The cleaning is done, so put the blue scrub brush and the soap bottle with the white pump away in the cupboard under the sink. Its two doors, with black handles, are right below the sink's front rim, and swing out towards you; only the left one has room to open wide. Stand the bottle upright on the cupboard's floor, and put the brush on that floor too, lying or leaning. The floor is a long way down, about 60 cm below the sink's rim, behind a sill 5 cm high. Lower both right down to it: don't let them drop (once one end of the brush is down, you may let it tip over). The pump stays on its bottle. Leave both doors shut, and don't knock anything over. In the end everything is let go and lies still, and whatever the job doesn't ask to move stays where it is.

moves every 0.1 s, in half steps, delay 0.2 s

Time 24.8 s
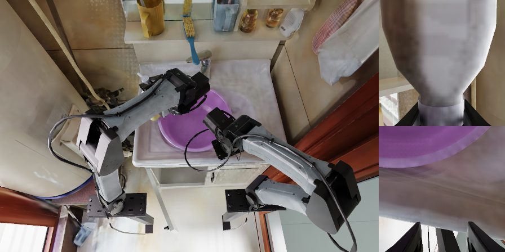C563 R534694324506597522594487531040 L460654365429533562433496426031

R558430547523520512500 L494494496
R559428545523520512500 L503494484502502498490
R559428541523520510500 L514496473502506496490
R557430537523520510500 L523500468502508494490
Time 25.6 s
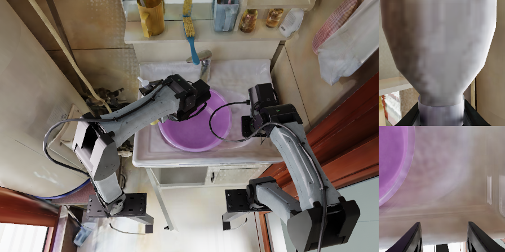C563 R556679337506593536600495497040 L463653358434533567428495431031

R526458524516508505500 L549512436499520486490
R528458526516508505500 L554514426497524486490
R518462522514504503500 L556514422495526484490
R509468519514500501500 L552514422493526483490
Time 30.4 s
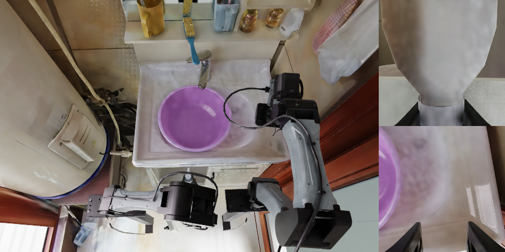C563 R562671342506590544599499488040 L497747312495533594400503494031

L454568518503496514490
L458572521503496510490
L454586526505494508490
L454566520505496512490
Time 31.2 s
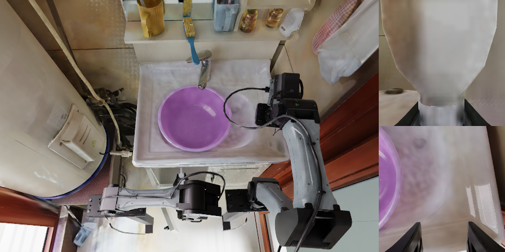C563 R562671342506590544599499488040 L488768319488531594401501487031

L448560524507496517490
L452566528507496515490
L445572532507492515490
L443564530506494521490
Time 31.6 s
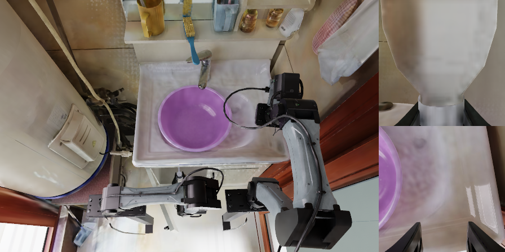C563 R562671342506590544599499488040 L485778324485529594402505483031

L448552522507496519490
L452544518506496521490
L459536513507498519490
L465528507505498514490
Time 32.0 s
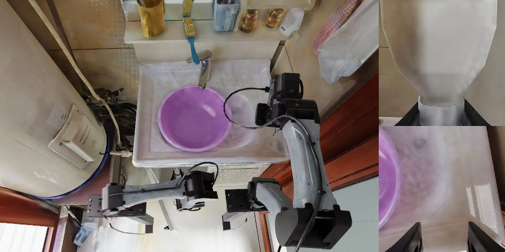C563 R562671342506590544599499488040 L481787329480527594402503478031

L465524505505500514490
L467522505505498512490
L463524507505498514490
L463524507505498514490
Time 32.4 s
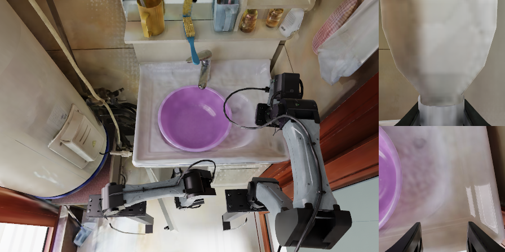C563 R562671342506590544599499488040 L481789332479524595403504477031

L463524507505498514490
L464522503503498516490
L464518497503500516490
L466516493503500512490
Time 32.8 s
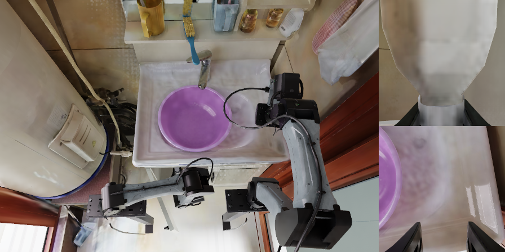C563 R562671342506590544599499488040 L481791334477522595403503476031

L466514493501500510490
L466514493501500510490
L467514491501500510490
L467514491501500510490
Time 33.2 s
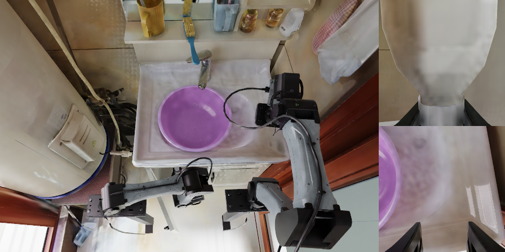C563 R562671342506590544599499488040 L481791335477522595403502476031

L471512492499500508490
L480506494
L494500498
hold
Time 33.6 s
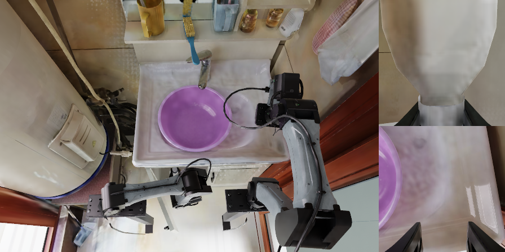C563 R562671342506590544599499488040 L477793334476521595403498476031

hold
L498510500
L498522500
L498536500
L500544500
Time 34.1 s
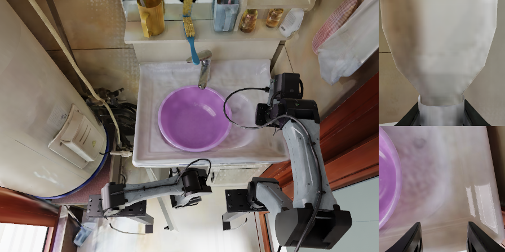C563 R562671342506590544599499488040 L477794334476520595403499476031

L504546504496500500490
L503546508492498501490
L503548512488498501490
L505550512486498499490
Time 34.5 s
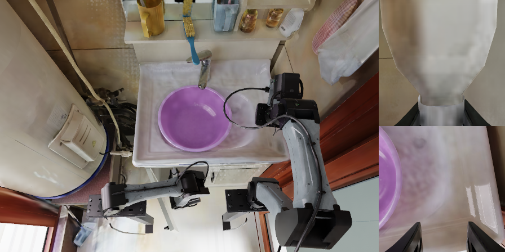C563 R562671342506590544599499488040 L476801334476520595403498476031

L505540508486500499490
L508538505486502499490
L508534505488502499490
L509534507488500497490
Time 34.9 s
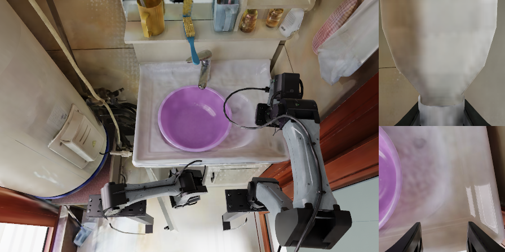C563 R562671342506590544599499488040 L475806335474524594403497474031

L507532507488500497490
L509530507488500497490
L508530505490502499490
L508530503490502499490
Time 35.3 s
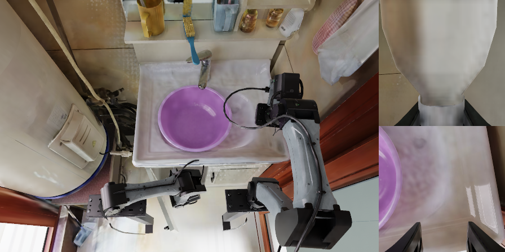C563 R562671342506590544599499488040 L476809336474526593404497474031

L506528502490502499490
L506522502490502499490
L508518503490502497490
L510514503492502497540
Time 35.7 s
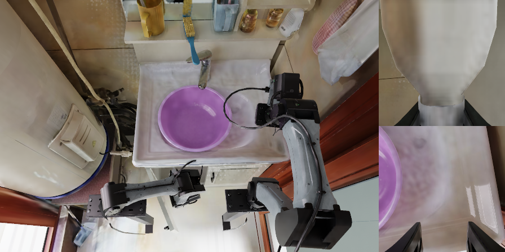C563 R562671342506590544599499488040 L475811336474528592404495474031

L510514503492502497540
L510514501492502497534
L512520499488502495505
L512522499488502495500
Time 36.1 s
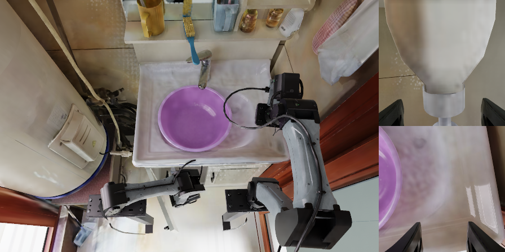C563 R562671342506590544599499488040 L475810337473526593404495473071

L510520499488502495500
L506518498490502495500
L502514496492502497500
L500508498
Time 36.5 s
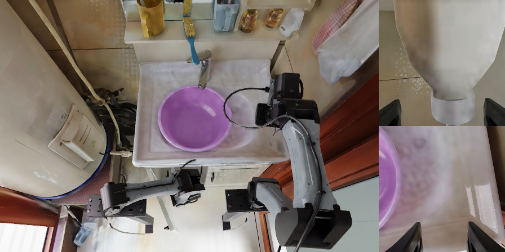C563 R562671342506590544599499488040 L476812337474529592404495474072

L500504498
hold
hold
hold
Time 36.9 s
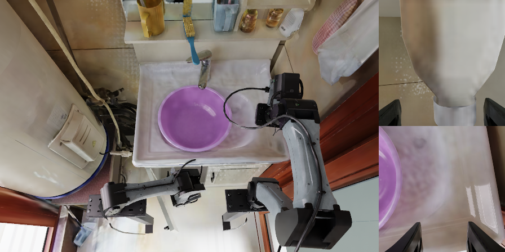C563 R562671342506590544599499488040 L477813337474531591403495475072

hold
L504486476
L510474453498500500500
L533458436497498482500
L561448435501494460500
L566460455502492452500
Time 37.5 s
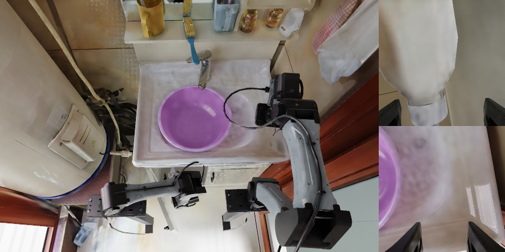C563 R562671342506590544599499488040 L472812330470532590405479476072

L556460454497486440500
L534452447489482443500
L525422438484480447500
L535402435483478442500
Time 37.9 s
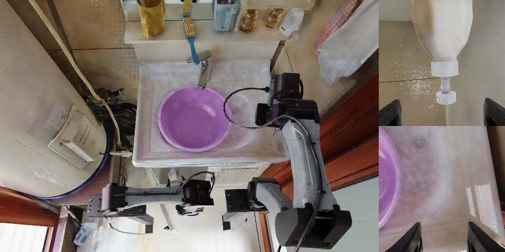C563 R562671342506590544599499488040 L478806323474538589404496473072

L545384445487476443495
L548376452488474447495
L545372464492472451495
L542372471494472453500
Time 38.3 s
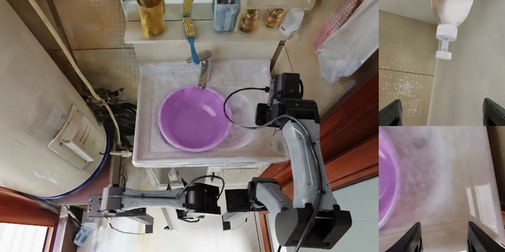C563 R562671342506590544599499488040 L482786314475551582409518462068

L544370477498472454495
L544368479500474454500
L540374475502474450495
L534380473502474446500
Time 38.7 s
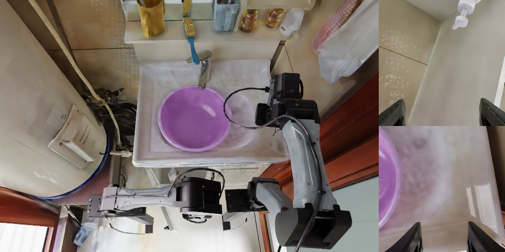C563 R562671342506590544599499488040 L487764311474557578421533449063

L527394466503476444495
L521406464501476444500
L517414459501476444500
L513418459501476444500
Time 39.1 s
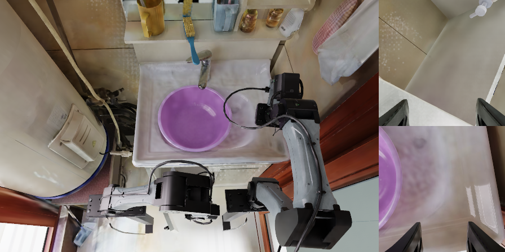C563 R562671342506590544599499488040 L491746308479561576438552441057

L511414463503476444494
L509410465503474444494
L508406473505474442495
L510408479505472442500
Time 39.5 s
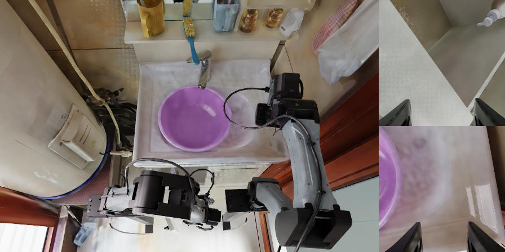C563 R562671342506590544599499488040 L492732302485564576459565437052

L509412493505472442500
L510416503505472444500
L513420515505474444495
L514424527506474448495
